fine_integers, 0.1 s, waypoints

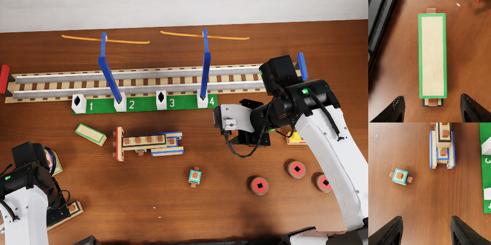R 273 -96 212, 3 55 -84, 100 3 6, 44. L 124 351 103, -12 22 -97, 89 46 -1, 50. Camera 29 22 899, 37 -1 -93, -4 -100 0
27259,-9600,21236,-18665,-19536,-6155,4367,12359,35052,10282,-15193,-24849,-1821,5012

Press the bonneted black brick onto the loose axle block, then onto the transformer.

27207,-9582,21289,-18660,-19471,-6184,4432,12713,35401,9477,-15187,-24875,-1934,5010
